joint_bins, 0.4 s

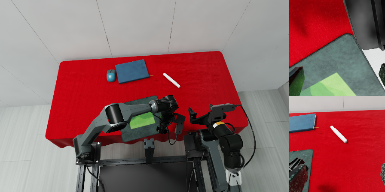R joints 3 -1 -27 6 62 -1, 107 -276 244, 87 12 -47, 9 -99 -9, 100. L joints -75 127 -102 1 73 40, 110 -117 74, 1 -1 -100, -91 42 -1, 100. Camera -185 8 992, 46 -3 -89, -10 -100 -2

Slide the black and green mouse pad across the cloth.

128 128 128 128 128 128 255 127 135 130 129 121 127 255
